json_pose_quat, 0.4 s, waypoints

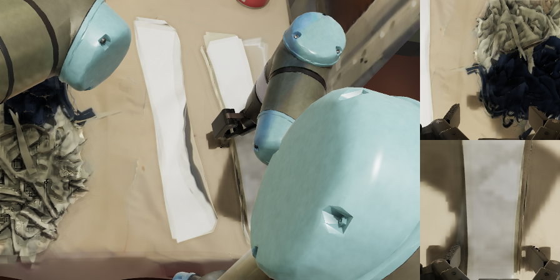R 377 -309 4, -1 0 -100, -10 99 0, 88. L 460 22 168, 0 0 -100, -10 99 0, 87. Camera 3 2 858, 39 -25 -89, -10 -97 23
{"right": {"position": [0.377, -0.309, 0.004], "rotation": [0.004, 0.052, -0.999, 0.001], "gripper": 0.088}, "left": {"position": [0.460, 0.022, 0.168], "rotation": [0.001, 0.052, -0.999, -0.002], "gripper": 0.087}}

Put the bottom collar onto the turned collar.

{"right": {"position": [0.377, -0.310, 0.005], "rotation": [0.004, 0.051, -0.999, 0.002]}, "left": {"rotation": [0.001, 0.052, -0.999, -0.003], "gripper": 0.088}}
